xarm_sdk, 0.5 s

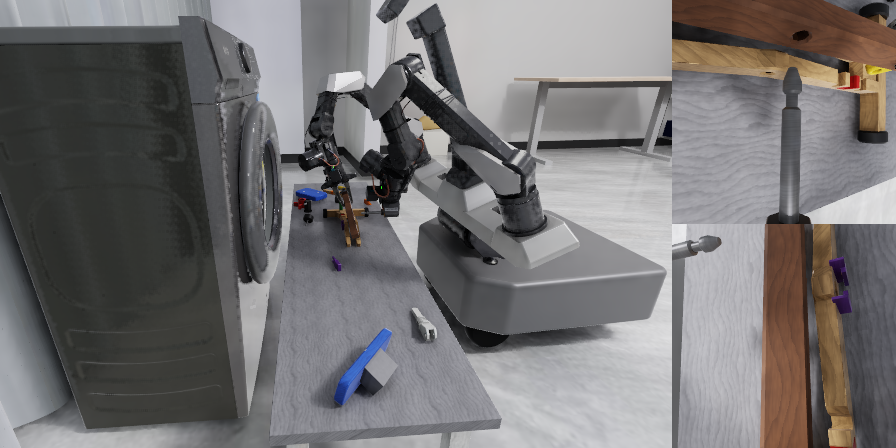R 267 -118 382, -34 19 -92, 93 -9 -36, 19. L 168 7 388, -4 -63 -78, -4 -78 63, 17. Camera 451 1023 770, -12 -92 -37, -99 13 -1
right.set_servo_cartesian([267.3, -117.9, 382.2, -158.8, -8.6, 81.0])
right.set_gripper_position(185)
left.set_servo_cartesian([167.9, 6.8, 388.2, 141.0, 0.2, -3.0])
left.set_gripper_position(162)

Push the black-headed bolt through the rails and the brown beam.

right.set_servo_cartesian([270.2, -119.2, 374.1, -165.5, -8.8, 82.9])
right.set_gripper_position(0)
left.set_servo_cartesian([161.2, -15.1, 353.9, 140.8, 0.7, -3.0])
left.set_gripper_position(0)
